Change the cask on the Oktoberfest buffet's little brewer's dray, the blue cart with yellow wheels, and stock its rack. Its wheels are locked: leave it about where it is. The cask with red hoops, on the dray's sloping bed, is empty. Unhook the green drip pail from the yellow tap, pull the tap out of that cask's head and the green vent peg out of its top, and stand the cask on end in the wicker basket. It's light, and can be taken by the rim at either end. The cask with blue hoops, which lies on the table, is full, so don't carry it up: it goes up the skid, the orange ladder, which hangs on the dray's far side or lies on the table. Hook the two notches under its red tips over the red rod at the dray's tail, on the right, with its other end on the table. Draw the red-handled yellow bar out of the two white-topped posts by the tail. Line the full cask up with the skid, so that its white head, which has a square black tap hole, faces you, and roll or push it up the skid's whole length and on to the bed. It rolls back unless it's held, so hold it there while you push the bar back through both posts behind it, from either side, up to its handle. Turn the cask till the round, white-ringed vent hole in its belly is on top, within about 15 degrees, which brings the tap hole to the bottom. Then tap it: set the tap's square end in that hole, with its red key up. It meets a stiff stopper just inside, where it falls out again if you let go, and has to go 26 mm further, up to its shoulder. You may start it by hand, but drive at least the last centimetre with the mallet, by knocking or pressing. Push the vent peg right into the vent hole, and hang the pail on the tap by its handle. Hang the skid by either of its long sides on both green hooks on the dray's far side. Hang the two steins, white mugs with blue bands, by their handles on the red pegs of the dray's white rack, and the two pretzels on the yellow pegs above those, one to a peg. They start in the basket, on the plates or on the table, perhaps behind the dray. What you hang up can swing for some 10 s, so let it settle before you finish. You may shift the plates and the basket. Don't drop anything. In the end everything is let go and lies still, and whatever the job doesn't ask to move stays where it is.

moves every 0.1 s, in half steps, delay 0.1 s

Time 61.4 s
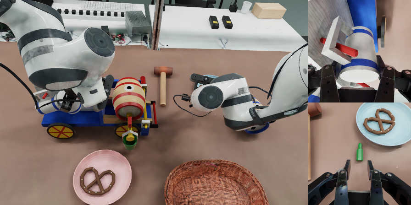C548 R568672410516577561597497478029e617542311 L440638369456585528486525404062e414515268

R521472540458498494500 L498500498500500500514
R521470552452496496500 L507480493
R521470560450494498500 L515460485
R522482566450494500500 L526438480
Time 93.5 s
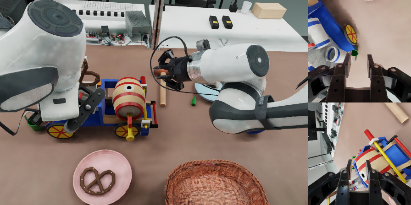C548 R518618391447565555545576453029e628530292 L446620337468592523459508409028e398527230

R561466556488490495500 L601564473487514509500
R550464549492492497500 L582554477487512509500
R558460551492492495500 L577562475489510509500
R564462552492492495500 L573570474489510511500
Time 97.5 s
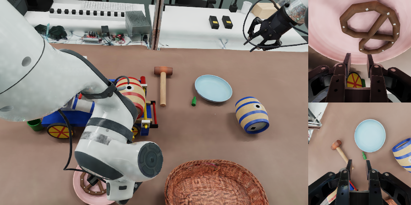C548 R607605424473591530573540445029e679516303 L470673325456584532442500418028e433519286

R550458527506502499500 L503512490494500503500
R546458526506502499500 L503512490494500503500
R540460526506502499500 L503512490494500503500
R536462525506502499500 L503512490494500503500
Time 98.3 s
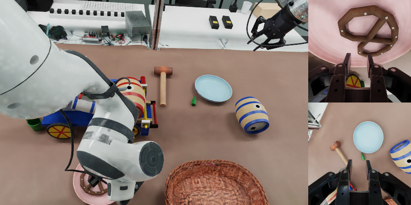C548 R609604425473592530574539445029e680516303 L470675324455585529443498418028e434520288

R532464527506502499500
R532464527506504499500 L500496498
R532464527506504499500 L498496498
R532464527506504499500 L498496498
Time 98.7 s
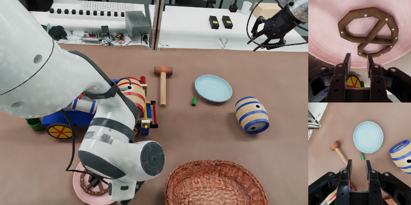C548 R609604425473592530574539445029e680516303 L471675324455585529443498418028e434520289

R532464527506504499500
R532464527506504499500
R532464527506504499500
R526466522
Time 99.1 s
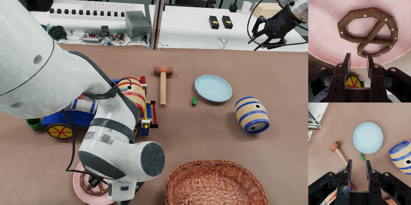C548 R611603426474591531574540445029e681516303 L470675324455584529443498418028e435520289

R515474515
R503486506
R498496504
R496500504
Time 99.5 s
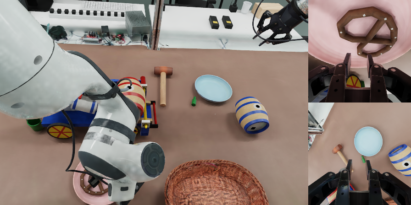C548 R613600428474591532573541445029e682516302 L470675324455584529442497419028e435520289

R496500504
R496500504
R496500504
R496500504
R498500504
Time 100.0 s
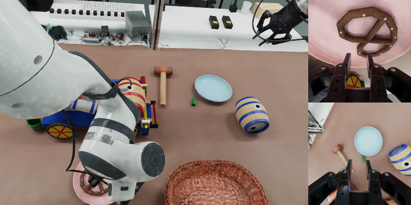C548 R613600427474591532573541445029e682516302 L470675324455584529442497418028e435520289

R500500504
R501502506
R501502506
R502502504
R500502504
R500502504
R500502504
R500502504
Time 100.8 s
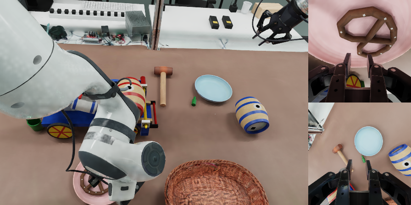C548 R613599427474591532573541445029e682516302 L470674324455584529442497418028e434520288

R500502504
R500502504
R500504504
R500504504 L494512503
R500504504 L487524507
R500504504 L487524507
R500504504 L487532509
R500504504 L489538507
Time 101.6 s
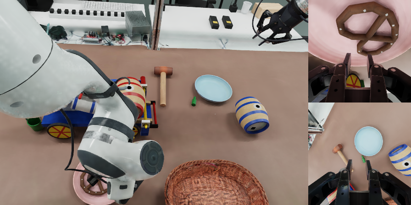C548 R613599427474591532573541445029e682516302 L469674325454584529443497418028e434520289

R500504504 L491542505
R500502504 L496542500
R500502504 L498542498
L500542498
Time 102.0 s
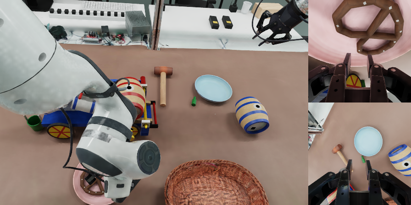C548 R613600428474591532573540445029e682516302 L466677326453583529442496419028e435521291

L500540500
L500542502501500494500
L502538500501500494500
L504534496499500494500
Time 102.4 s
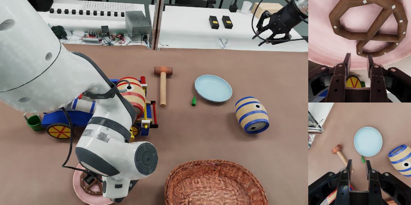C548 R613600428474591532573540445029e681516302 L465679327453583530441496419028e436522293

L507530495
L509526495
L508524497
L506524497
